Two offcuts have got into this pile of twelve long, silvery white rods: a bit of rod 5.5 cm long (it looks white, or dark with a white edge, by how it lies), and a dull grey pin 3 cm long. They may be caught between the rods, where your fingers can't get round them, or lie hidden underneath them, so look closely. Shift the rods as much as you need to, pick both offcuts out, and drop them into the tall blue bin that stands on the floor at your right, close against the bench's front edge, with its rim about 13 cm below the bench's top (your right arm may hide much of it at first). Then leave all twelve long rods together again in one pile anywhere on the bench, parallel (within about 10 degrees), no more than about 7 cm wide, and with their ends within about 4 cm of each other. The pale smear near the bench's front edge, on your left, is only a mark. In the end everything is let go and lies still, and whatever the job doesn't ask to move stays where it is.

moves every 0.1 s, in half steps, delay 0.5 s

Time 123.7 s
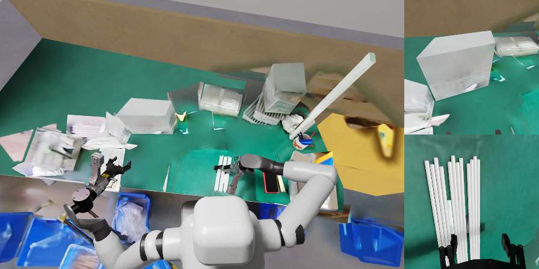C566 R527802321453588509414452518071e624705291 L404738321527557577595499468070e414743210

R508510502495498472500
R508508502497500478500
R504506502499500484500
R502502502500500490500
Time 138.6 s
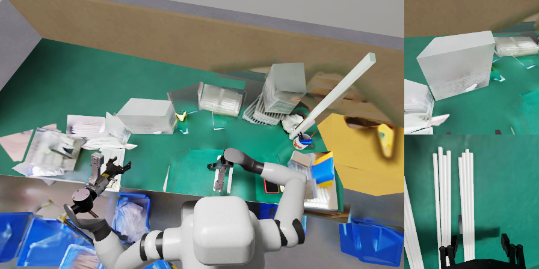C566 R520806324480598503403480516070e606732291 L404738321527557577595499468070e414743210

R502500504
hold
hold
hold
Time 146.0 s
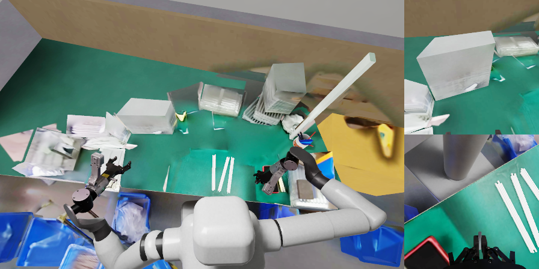C566 R577781297455587478424477561004e644692250 L404738321527557577595499468070e414743210

R631516350466458462497
R614522373469458467497
R592524404473460473497
R569526433481464479497e501484532
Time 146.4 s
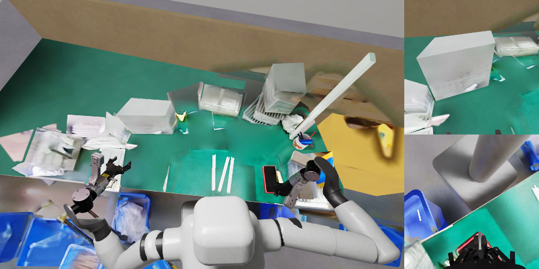C566 R599775279465589470419487558004e644689229 L404738321527557577595499468070e414743210

R554528450485468485497
R538522464488476489497
R529520475492480492497
R515512487496488496497e501494520
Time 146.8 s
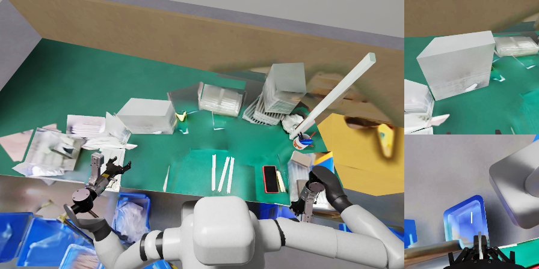C566 R623779254497586449407517533004e642676228 L404738321527557577595499468070e414743210

R500504492e499490516
R502498494
hold
hold
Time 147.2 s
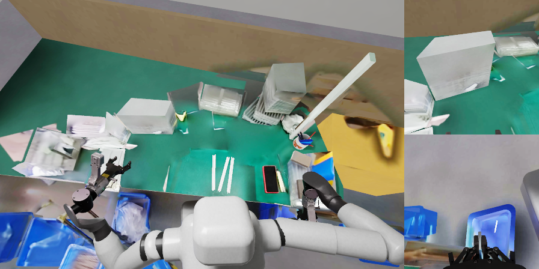C566 R633783246516581443405528513004e643675232 L404738321527557577595499468070e414743210

hold
R500500500500500500522
R500498500500500500522
R500498500500500500518
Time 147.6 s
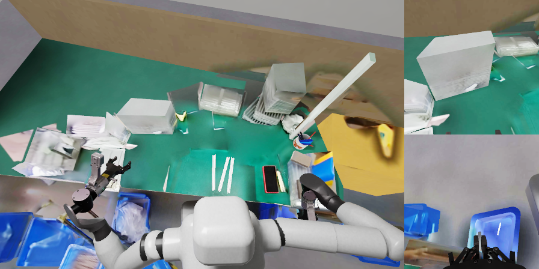C566 R635785245520580443405530508004e643674235 L404738321527557577595499468070e414743210

R500500500500500500505e500492508
Re500494508
hold
hold
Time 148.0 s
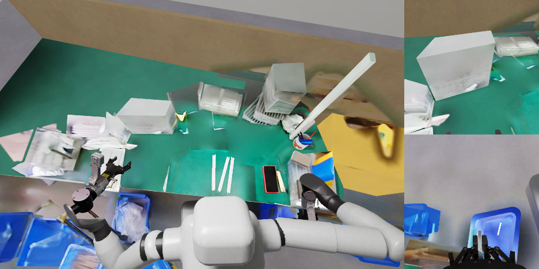C566 R635785245521580443405530508014e643674235 L404738321527557577595499468070e414743210

hold
R478500505502508506475
R451502512505516512475
R427504527511524521485
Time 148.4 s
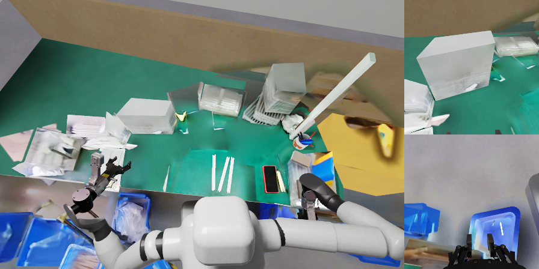C566 R635785245520580443405530508025e643673236 L404738321527557577595499468070e414743210

R410504534513528525500e498490510
R394506547513530527500e501498518
R384504547509528528500
R373506558509526530500
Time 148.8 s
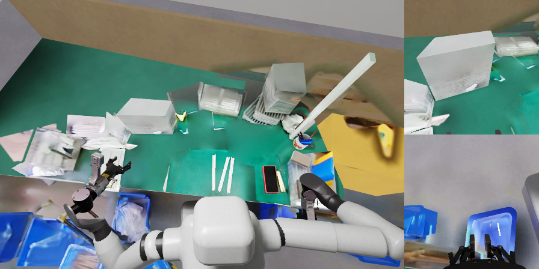C566 R631785245516581443405527512008e643673236 L404738321527557577595499468070e414743210

R369506566509524530500
R371506572507516528500
R375506572503510524500
R381506573503504518500
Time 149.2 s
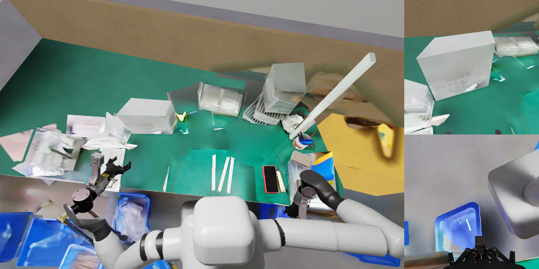C566 R615786252493585448406511531000e643673237 L404738321527557577595499468070e414743210

R385504573505498514500
R389502575508492508500
R393500575508488504500
R394498577512486501500
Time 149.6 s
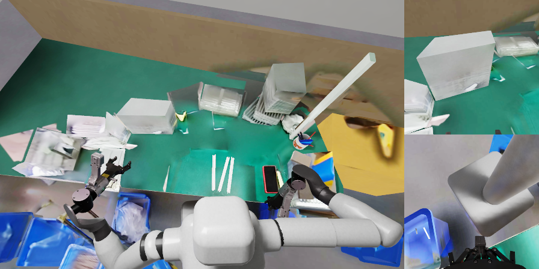C566 R586787265465583456413489547000e644684244 L404738321527557577595499468070e414743210

R396498579514484497500
R402498578518484493500
R404498576521484489500
R411502568521486485500e421496613
